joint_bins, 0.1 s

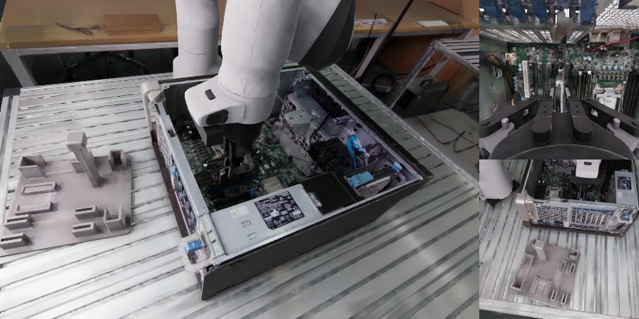R joints -58 -19 93 -155 40 149 8, 351 180 102, 0 0 -100, -81 -58 0, 15. Camera 669 199 492, -66 -1 -75, -19 97 15

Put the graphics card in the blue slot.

126 128 130 128 128 129 128 0
